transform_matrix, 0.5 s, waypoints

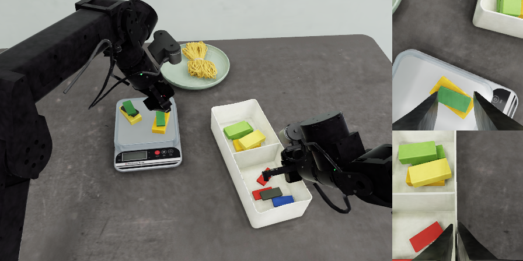R 301 -196 60, 67 12 -74, 18 -98 0, 5. L 444 52 106, 12 -34 -93, -92 -40 3, 36. Camera -73 29 609, 65 -6 -76, -10 -100 0
right matrix: 0.725 0.178 0.666 0.301 0.129 -0.984 0.122 -0.196 0.677 -0.003 -0.736 0.060; gripper: 0.005
left matrix: 0.384 -0.916 0.118 0.444 -0.853 -0.401 -0.335 0.052 0.355 0.028 -0.935 0.106; gripper: 0.036

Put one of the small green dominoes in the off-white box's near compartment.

right matrix: 0.723 0.180 0.667 0.301 0.133 -0.984 0.122 -0.196 0.678 0.001 -0.735 0.060; gripper: 0.000
left matrix: 0.344 -0.933 0.109 0.471 -0.882 -0.360 -0.304 0.143 0.323 0.009 -0.946 0.114; gripper: 0.035
